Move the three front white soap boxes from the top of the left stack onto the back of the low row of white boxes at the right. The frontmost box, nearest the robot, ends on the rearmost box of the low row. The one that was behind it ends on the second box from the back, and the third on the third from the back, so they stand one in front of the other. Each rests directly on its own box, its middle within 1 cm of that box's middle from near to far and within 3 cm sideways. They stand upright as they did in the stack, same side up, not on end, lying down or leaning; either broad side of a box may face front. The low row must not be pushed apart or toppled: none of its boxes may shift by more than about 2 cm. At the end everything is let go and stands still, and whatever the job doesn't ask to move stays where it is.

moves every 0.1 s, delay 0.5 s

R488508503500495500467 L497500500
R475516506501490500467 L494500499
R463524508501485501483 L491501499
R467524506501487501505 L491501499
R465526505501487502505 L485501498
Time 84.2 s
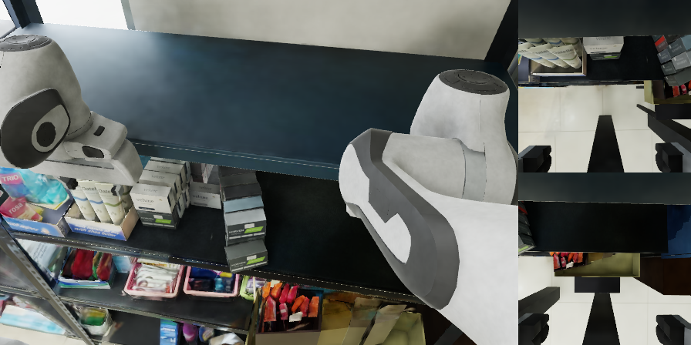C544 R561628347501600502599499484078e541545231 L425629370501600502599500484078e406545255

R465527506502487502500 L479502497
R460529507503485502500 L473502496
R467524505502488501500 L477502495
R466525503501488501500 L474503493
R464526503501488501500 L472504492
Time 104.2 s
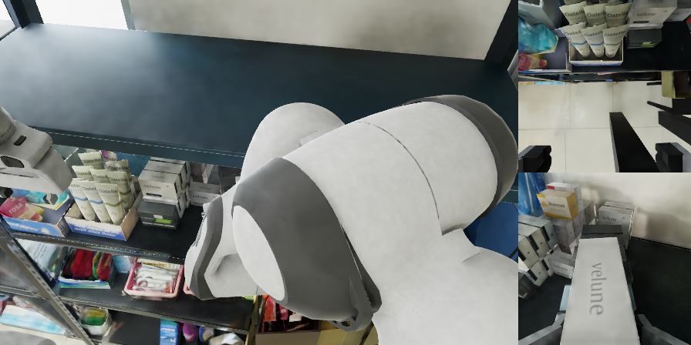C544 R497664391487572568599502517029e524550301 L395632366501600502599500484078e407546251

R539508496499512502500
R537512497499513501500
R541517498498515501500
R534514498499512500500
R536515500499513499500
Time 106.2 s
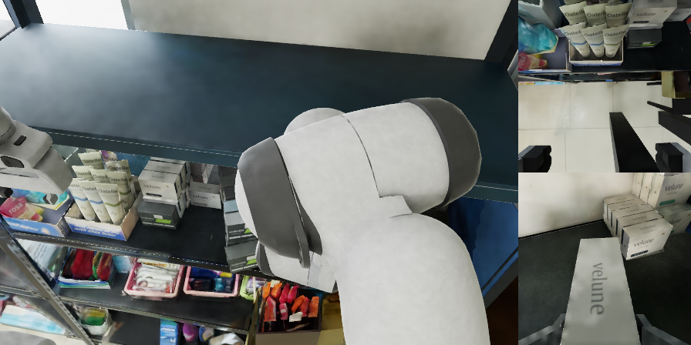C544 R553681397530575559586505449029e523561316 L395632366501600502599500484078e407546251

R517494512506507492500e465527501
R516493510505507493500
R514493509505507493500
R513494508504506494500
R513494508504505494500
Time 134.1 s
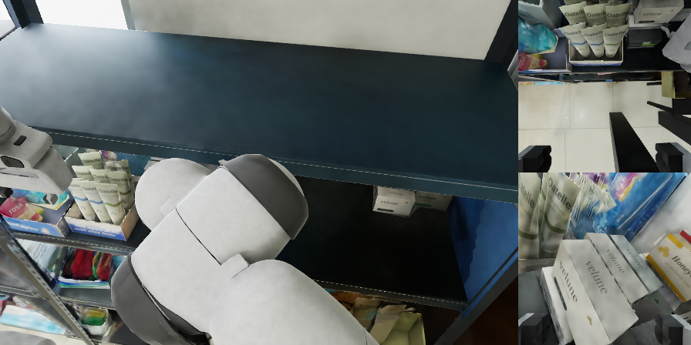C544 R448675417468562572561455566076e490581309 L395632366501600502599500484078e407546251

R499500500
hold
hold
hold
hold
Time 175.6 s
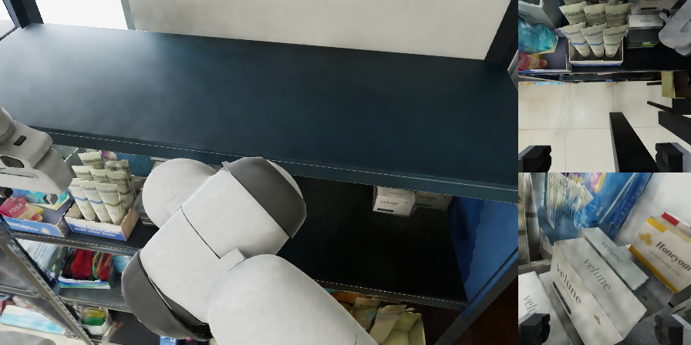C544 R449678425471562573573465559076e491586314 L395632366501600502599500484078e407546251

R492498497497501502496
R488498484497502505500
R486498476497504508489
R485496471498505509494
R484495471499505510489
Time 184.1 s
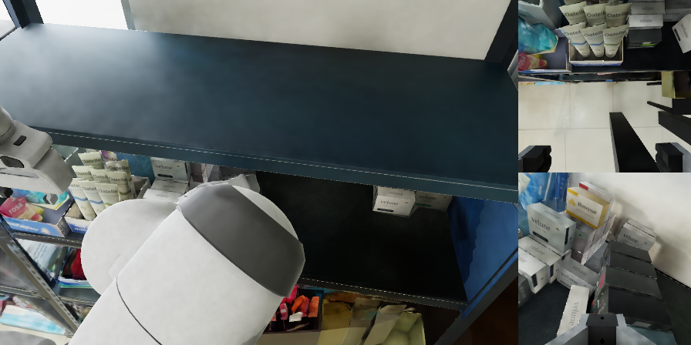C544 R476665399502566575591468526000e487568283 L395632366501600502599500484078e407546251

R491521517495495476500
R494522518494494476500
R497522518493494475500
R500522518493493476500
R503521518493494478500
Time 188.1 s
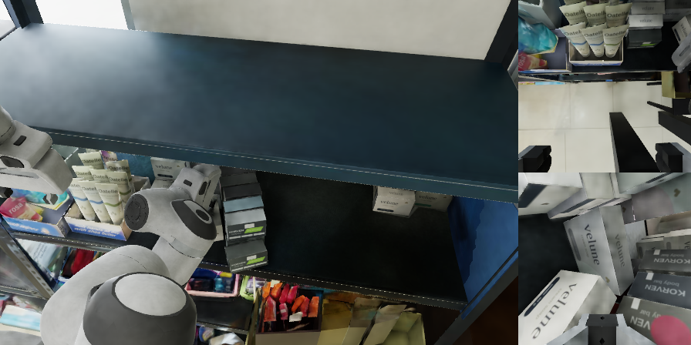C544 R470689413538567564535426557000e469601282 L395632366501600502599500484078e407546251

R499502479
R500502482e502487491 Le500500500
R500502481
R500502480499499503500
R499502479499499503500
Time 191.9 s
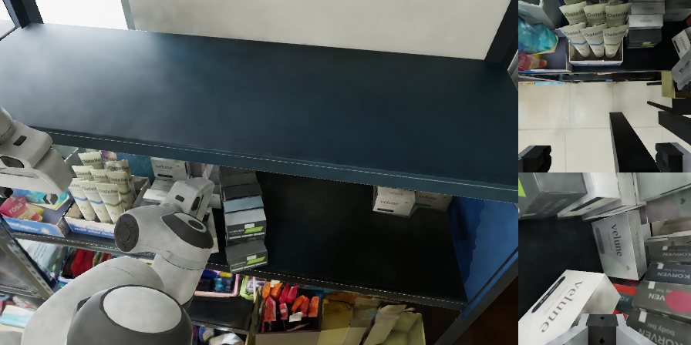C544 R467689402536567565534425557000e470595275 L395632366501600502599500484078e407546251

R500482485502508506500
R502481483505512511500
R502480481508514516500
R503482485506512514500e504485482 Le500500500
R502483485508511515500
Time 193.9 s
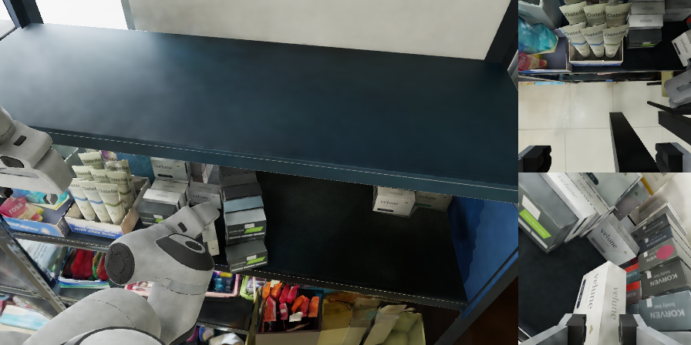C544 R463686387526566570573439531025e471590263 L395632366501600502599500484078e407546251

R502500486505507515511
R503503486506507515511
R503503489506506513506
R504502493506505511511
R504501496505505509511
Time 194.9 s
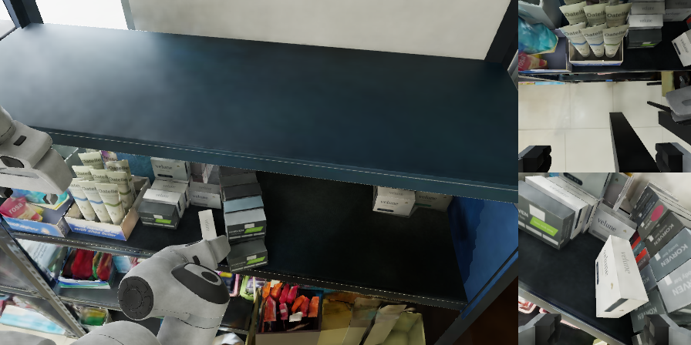C544 R464690377515567573591462515064e471591257 L395632366501600502599500484078e407546251

R501495503503502503500
R501494504503502503500
R500493505503502503500
R500493505503502502500
R500493505503502502500
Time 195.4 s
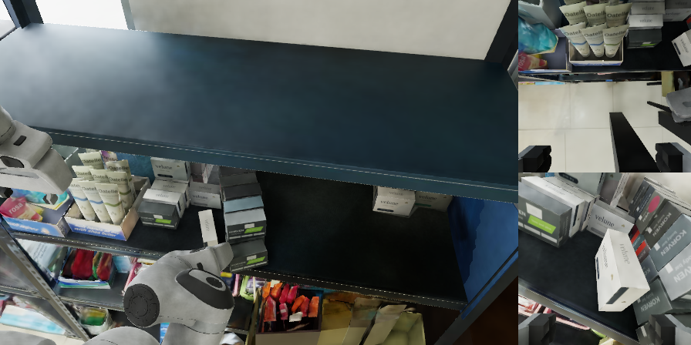C544 R465692376514567573593467513067e470592256 L395632366501600502599500484078e407546251

R500493504503501502500
R500494504
R500495503
R500497501
hold
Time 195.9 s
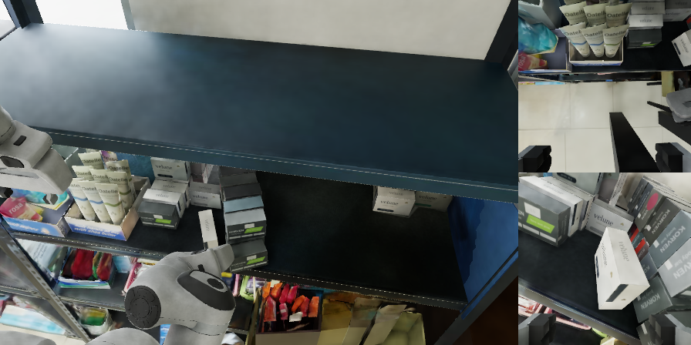C544 R465692375514566574594468512067e470593256 L395632366501600502599500484078e407546251

hold
hold
hold
hold
hold
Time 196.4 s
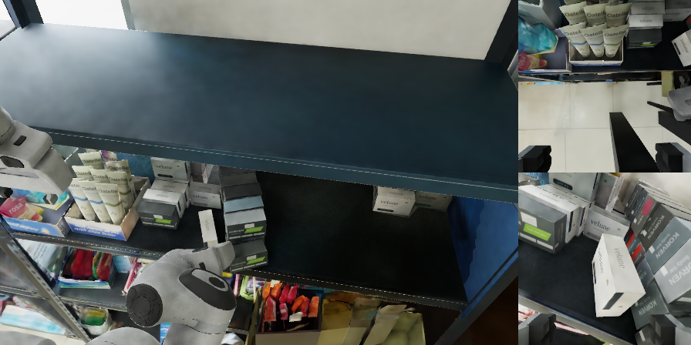C544 R465691377513565575595469510067e470593256 L395632366501600502599500484078e407546251

hold
R501500500500500500494
R501500500500500500494
hold
hold
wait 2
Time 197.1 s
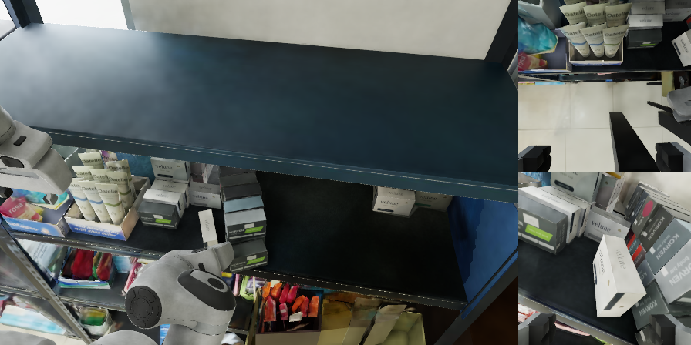C544 R465691377513564575595469510064e470594255 L395632366501600502599500484078e407546251

R501503505493502501500
R503506510485505502500
R505511514481512505500
R503512517479517507500
R499509517484520509500
R496508514488520509500
R494506508492516508500
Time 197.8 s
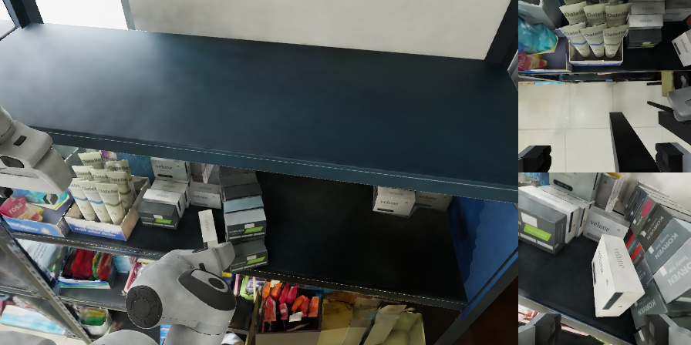C544 R465691377513564575595469510060e470594255 L395632366501600502599500484078e407546251

R494508505495511505500
R496508504497507503500
R497507505497504502500
R498505508498503502500
R498504511498502501500
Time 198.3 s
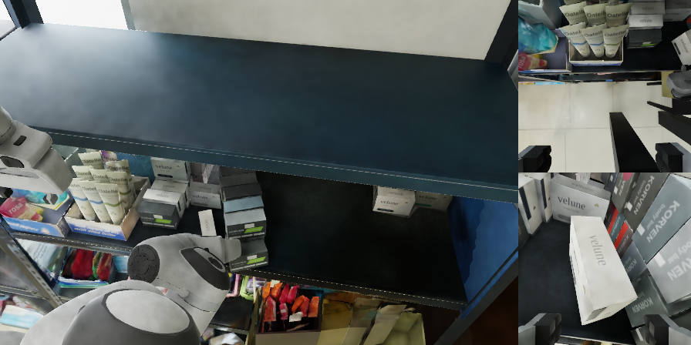C544 R470695383524576560597476492060e472586270 L395632366501600502599500484078e407546251

R498504513
R498504512
R498504510
R497504507
R497504506
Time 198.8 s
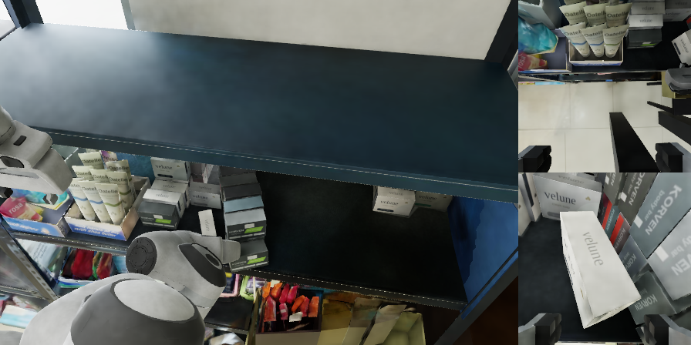C544 R470697384526578557596478485060e473586272 L395632366501600502599500484078e407546251

R496504505
R497503505
R498501504
R499500502
hold
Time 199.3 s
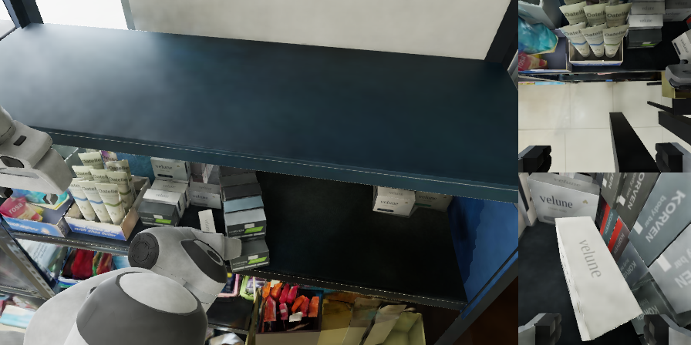C544 R470697386526578557596479484060e473586274 L395632366501600502599500484078e407546251

hold
hold
hold
hold
hold
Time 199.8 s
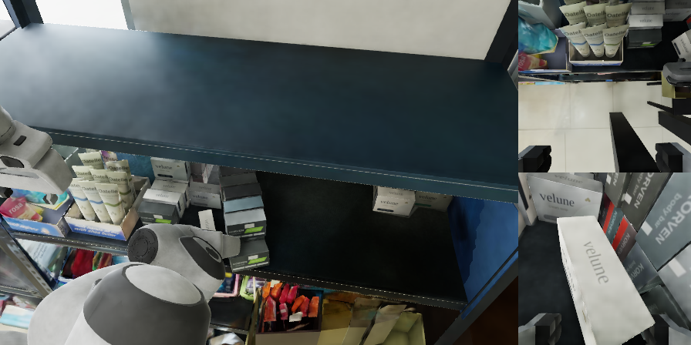C544 R470698387527579555596479484060e473587276 L395632366501600502599500484078e407546251

R493498498501501504500
R486496497501503508500
R479495499502504512494
R475495500503506515494
R484495504502505513493
R494496508502504509500
R502496508501503507493
R504496506501502505500
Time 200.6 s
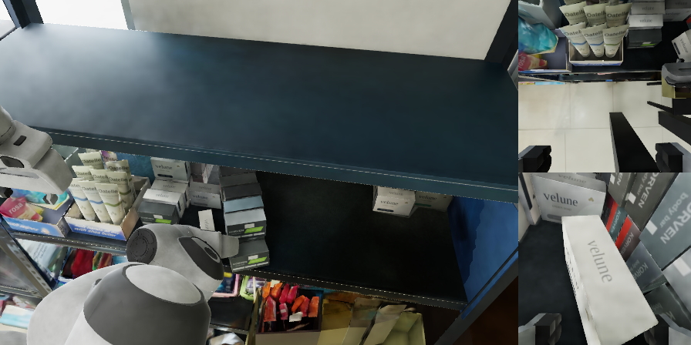C544 R468698387525579555597480484058e473587276 L395632366501600502599500484078e407546251

R501497502501502505500
R499497499500501504500
R497497498500501504500
R497497498500501504500
R497497498500501504500
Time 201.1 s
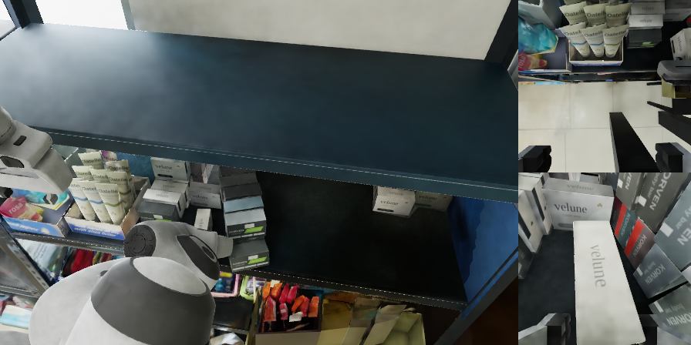C544 R464697389521580556597488480047e473586278 L395632366501600502599500484078e407546251

R498497498500501504494
R500498498500501503494
R502499498500501502489
R503500498500500501489
R502500498500500500489
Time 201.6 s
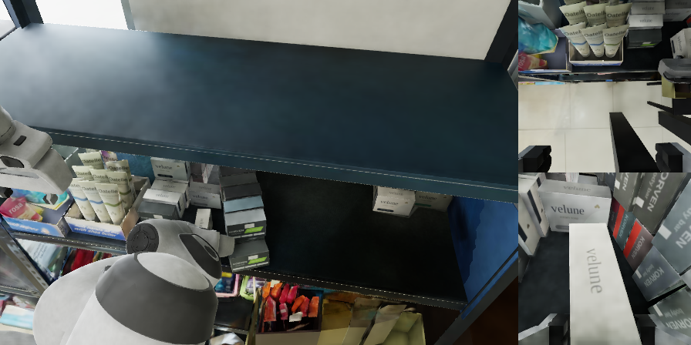C544 R465697389520580556597489480044e474586279 L395632366501600502599500484078e407546251

R501500499500500500489
R501500499500500499489
R500500500500500499494
R500500500500500499494
R499487495498500500494
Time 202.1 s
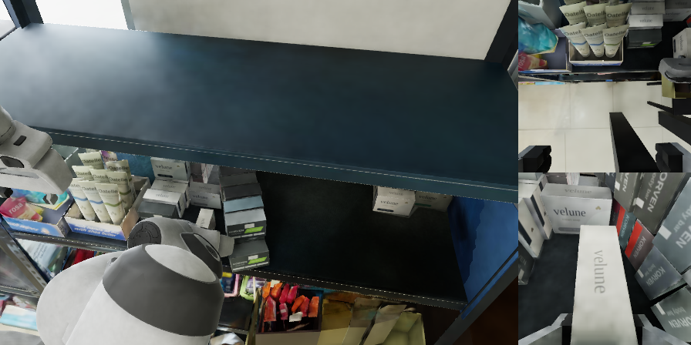C544 R464697389518581556598493479029e475584280 L395632366501600502599500484078e407546251

R499474491497500501504
R499475491497500500500
R499479492497499499500
R500487494497499498500
R502493497498499498500
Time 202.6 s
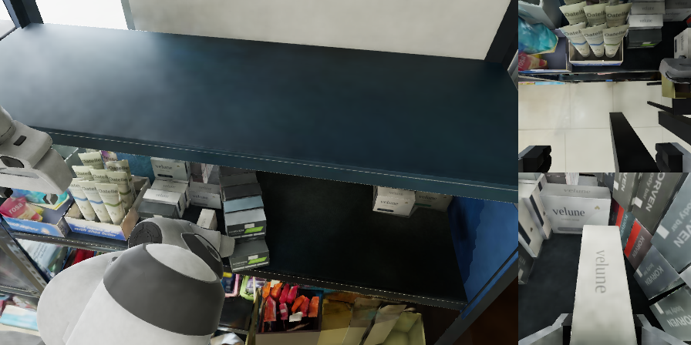C544 R465696389518581556598493479029e475583280 L395632366501600502599500484078e407546251

R503495499499498497500
R502496500499498497500
R501496500499498497500
R500496500
R499497500
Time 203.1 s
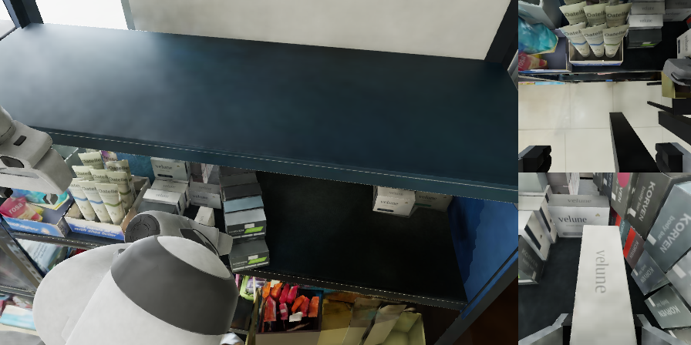C544 R464691387516583554597496478029e478578278 L395632366501600502599500484078e407546251

hold
hold
hold
hold
hold
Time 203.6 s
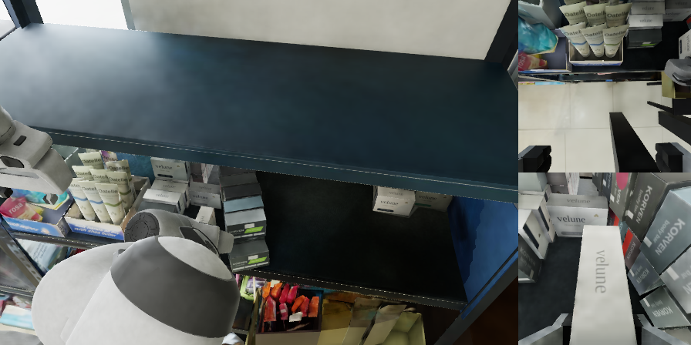C544 R464690387517583553598493479029e478578278 L395632366501600502599500484078e407546251

R498482493502501502500
R496464485504502504500
R494452482506499504500
R493448481507497503500
R499451483507496502500
R505455487507496501500
R515460491507498500500
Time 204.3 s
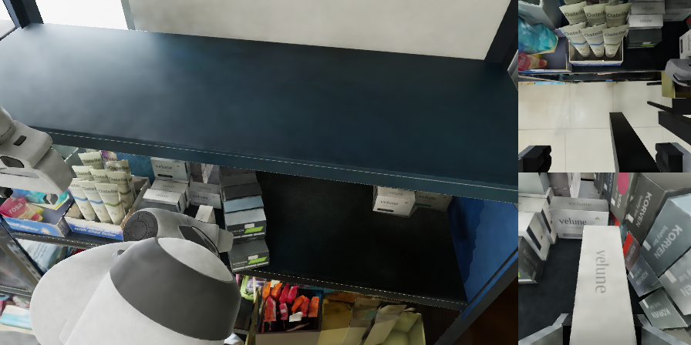C544 R464688387517582554598493480029e479576276 L395632366501600502599500484078e407546251

R522463494507499501500
R531468496506502501500
R537472497506503502500
R528480498504502502500
R530485499504503503500
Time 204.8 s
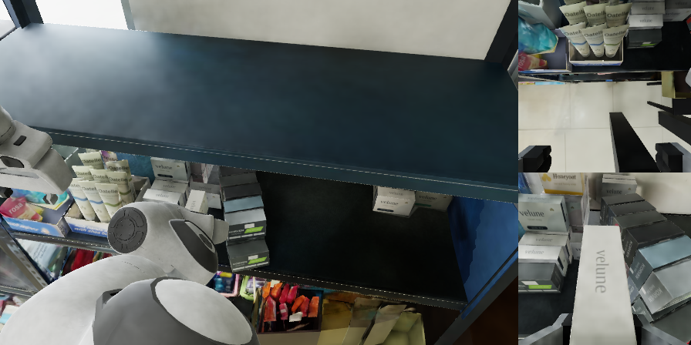C544 R463669382514578562598496483029e483569263 L395632366501600502599500484078e407546251

R532488500503505504500
R529489501503505504500
R533491501503506504500
R535493501502507505500
R533495501502507505500
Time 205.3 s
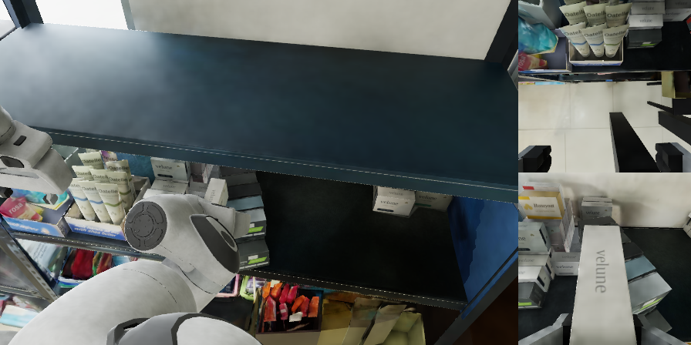C544 R476660381517574565597496478029e487564256 L395632366501600502599500484078e407546251

R535498502502509505500
R537501504502509506500
R536502506502510506500
R538505508502511506500
R539507509502511507500
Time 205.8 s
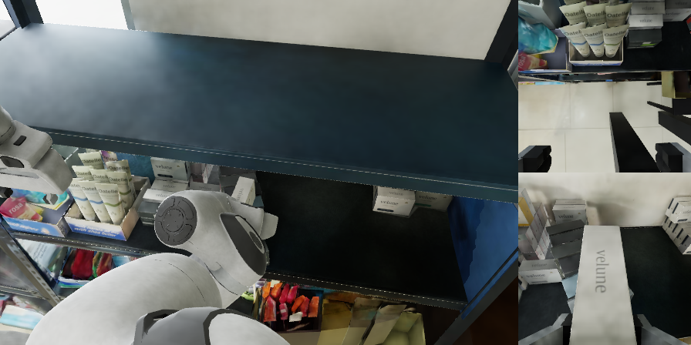C544 R491658380523575562595497469029e490562256 L395632366501600502599500484078e407546251

R536509510502511507500
R535514511502511506500
R534517512502511506500
R531518512503510505500
R532520513504510505500
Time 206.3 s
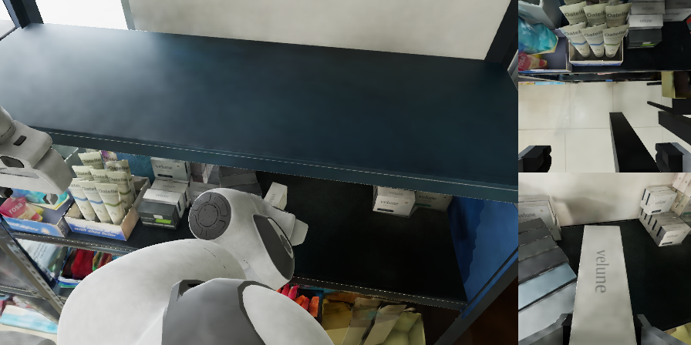C544 R505661379528577558591497459029e492560260 L395632366501600502599500484078e407546251

R532522514504510504500
R530522514504510504500
R530523515504510503500
R530524518505509502500
R527522519505508501500
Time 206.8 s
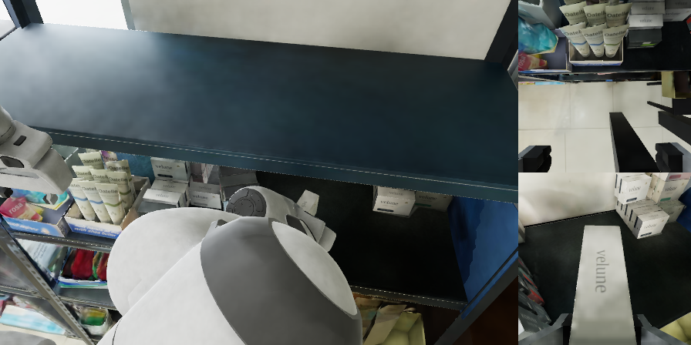C544 R522668381534579550585498447029e493559272 L395632366501600502599500484078e407546251

R530525520505509499500
R532527521505509498500
R530527521505508498500
R532530522505508497500
R531530522504508497500
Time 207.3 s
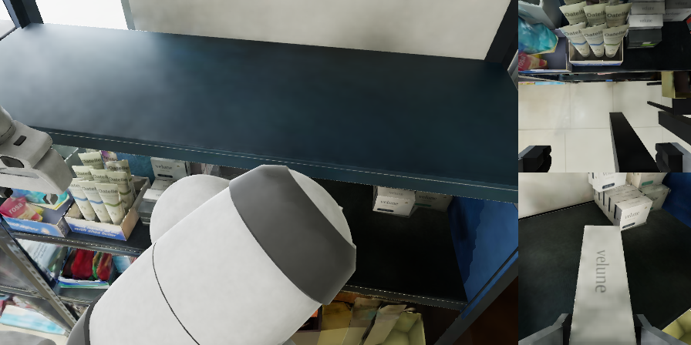C544 R534677382537581546579499438028e494561285 L395632366501600502599500484078e407546251

R529529522504507497500
R521523520504505498500
R513522517504503498500
R505523514504501499500
R501518511504501499500
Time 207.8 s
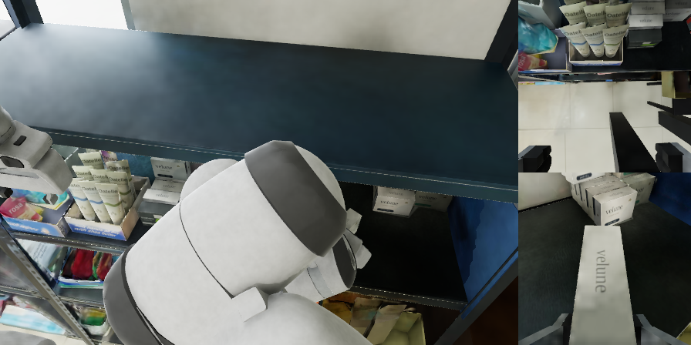C544 R547686385541581541572499430028e495567300 L395632366501600502599500484078e407546251

R501514510504500499500
R502509510505501499528
R502507510505501500528
R502506510504501500518
R503507509504501500500
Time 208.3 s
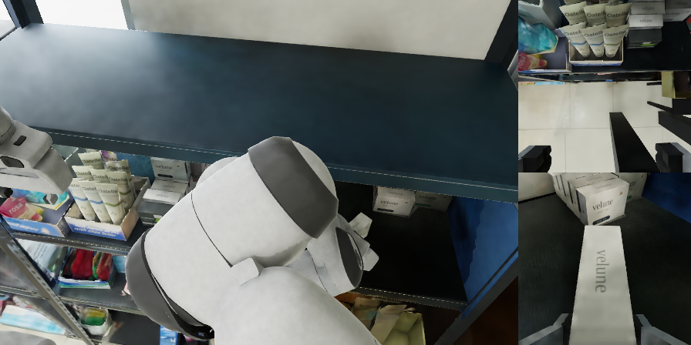C544 R553693387545581539568497427028e495573308 L395632366501600502599500484078e407546251

R503507507
R502506505
R501504503
hold
R501501503506500494500
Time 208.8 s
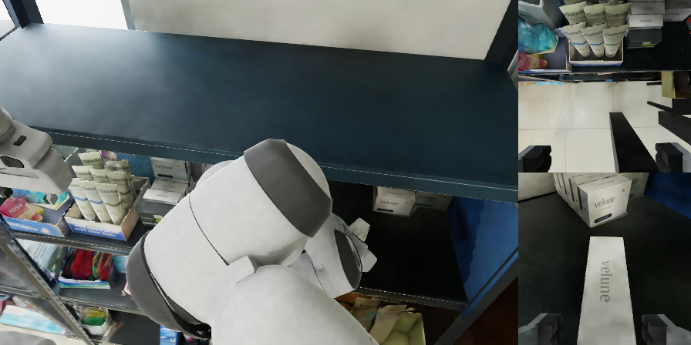C544 R553695388545580540568499427055e495575309 L395632366501600502599500484078e407546251

R504503504511500488500
R504502503510500488500
R504503504512500485500
R505501506513499483500
R506499508513500484500
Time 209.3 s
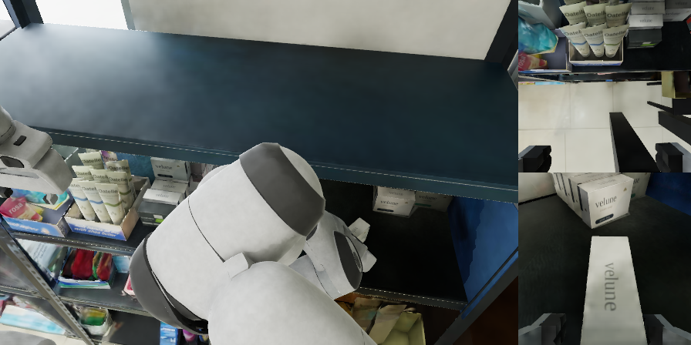C544 R554697390546578542568500426053e493580311 L395632366501600502599500484078e407546251

R506498509515499483500
R507498510515499482500
R507498509515499482500
R506498508511500486500
R504495507508500491500
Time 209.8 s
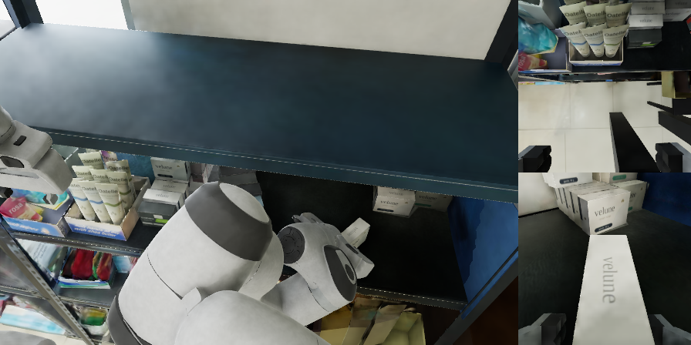C544 R555700391554567550567500426053e482595307 L395632366501600502599500484078e407546251

R502492507505500495500
R501489506503501497500
R499488505
R498488504
R497491501
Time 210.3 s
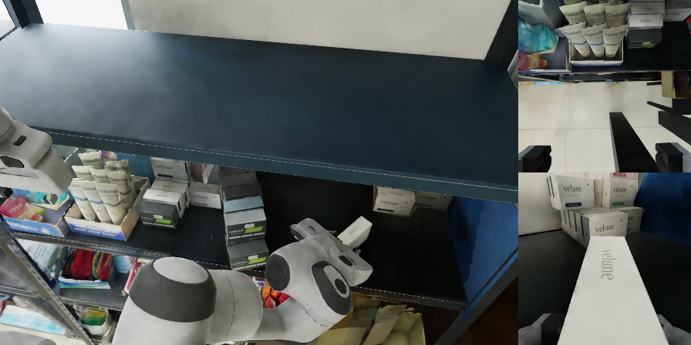C544 R556702392563551559568500427053e472618297 L395632366501600502599500484078e407546251

R498494499
R499498498
R501499497
R502500498
R502500498
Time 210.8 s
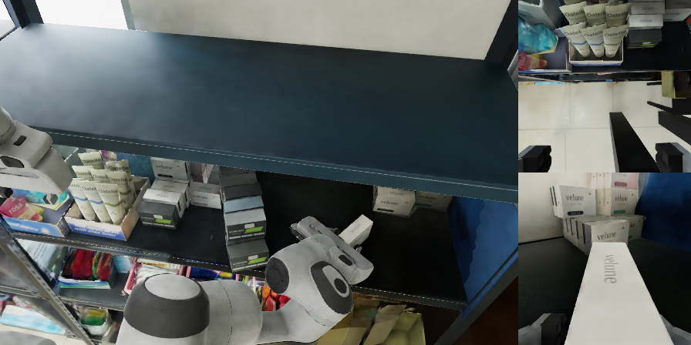C544 R557701394565546561568501427053e471624294 L395632366501600502599500484078e407546251

R501500498
hold
hold
hold
hold
